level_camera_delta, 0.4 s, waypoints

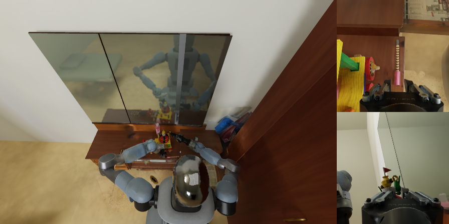R 27 1089 681, -89 -32 32, 26 21 94, 13. L -18 1286 550, 43 90 8, 3 7 -100, 29. Camera 1340, 0 75 66, 100 0 0

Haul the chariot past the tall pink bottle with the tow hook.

R491500499500500499487 L500500500500500500499
